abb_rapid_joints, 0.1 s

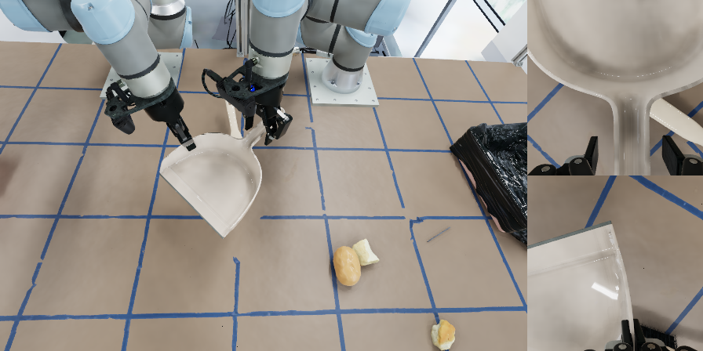R joints 98 -91 115 -119 -78 68, 443 -119 187, 5 22 -97, -86 -48 -16, 5. L joints -113 -93 -106 -66 89 21, 427 42 215, 8 -6 -100, -70 -71 -1, 60. Camera 818 18 705, -49 6 -87, 2 100 6
T_ROB_R: MoveAbsJ [98.0,-91.1,115.2,-119.1,-77.8,68.0], vmax, fine, tool0;
T_ROB_R: g_MoveTo 5.1;
T_ROB_L: MoveAbsJ [-113.2,-92.8,-106.0,-66.0,88.7,20.8], vmax, fine, tool0;
T_ROB_L: g_MoveTo 60.0;

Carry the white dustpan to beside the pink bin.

T_ROB_R: g_MoveTo 0.0;
T_ROB_L: MoveAbsJ [-113.3,-92.9,-106.5,-65.5,88.7,20.8], vmax, fine, tool0;
T_ROB_L: g_MoveTo 18.2;
